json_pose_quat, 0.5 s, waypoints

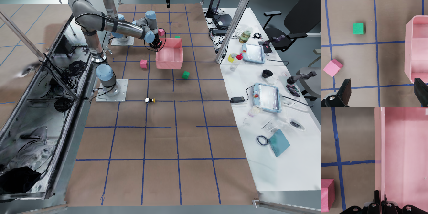R 394 -31 162, 12 -1 -99, 99 -5 12, 5. L 499 247 406, 11 -2 -99, -3 -100 1, 87. Camera 429 -1117 1012, 0 49 -87, 100 0 0
{"right": {"position": [0.394, -0.031, 0.162], "rotation": [0.045, 0.722, 0.689, 0.041], "gripper": 0.005}, "left": {"position": [0.499, 0.247, 0.406], "rotation": [0.007, 0.998, -0.017, 0.054], "gripper": 0.087}}

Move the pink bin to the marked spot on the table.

{"right": {"position": [0.361, 0.012, 0.159], "rotation": [0.047, 0.704, 0.707, 0.045], "gripper": 0.000}}
